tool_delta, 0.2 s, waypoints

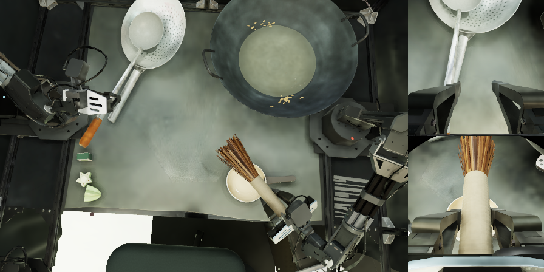R 186 878 28, -55 47 69, 78 0 63, 33. L -267 864 313, 45 75 49, 89 -36 -27, 41. Camera 1012, 1 98 22, 100 -1 0

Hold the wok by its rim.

R538515494499491504467 L513540502499498488501
